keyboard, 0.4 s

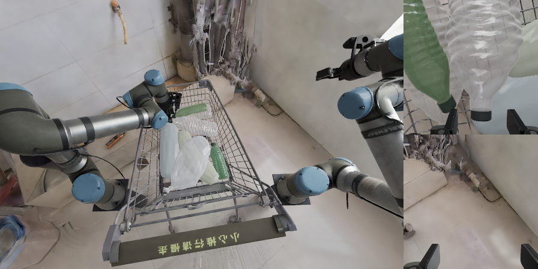R 508 587 536, 0 87 49, 100 0 0, 87. L -191 897 546, 11 99 -6, -10 -5 -99, 57. Camera 1429, -2 90 44, 100 2 0

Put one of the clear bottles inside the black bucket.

L> f21 s1 k2 q1 l4 z5
